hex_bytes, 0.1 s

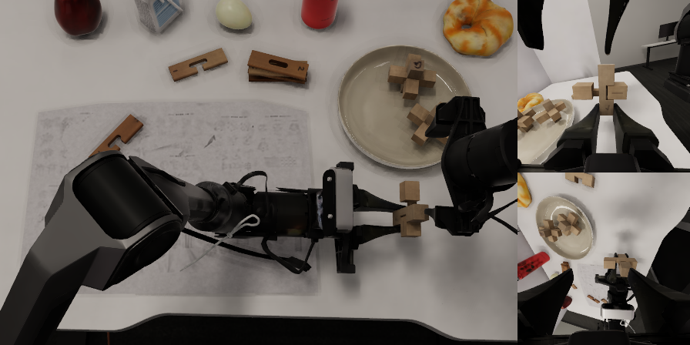R 221 674 268, -15 96 25, -5 25 -97, 86. L 192 775 241, 99 15 1, -2 18 -98, 19. Camera 859, 1 93 37, 100 -1 0

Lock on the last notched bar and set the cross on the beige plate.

8807988457F085983823D8058007FF800800800F13
